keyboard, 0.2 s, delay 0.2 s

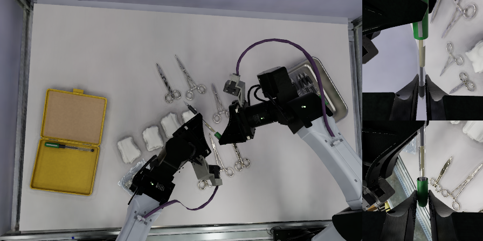R 207 704 25, -78 59 -22, 46 77 45, 15. L 141 706 75, 72 44 54, -30 90 -32, 7. Camera 850, 13 99 10, 99 -13 0

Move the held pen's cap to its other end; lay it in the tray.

R> a2 r1 w3 i1 j1 x15 L> d9 s10 k1 e2 l1 x7
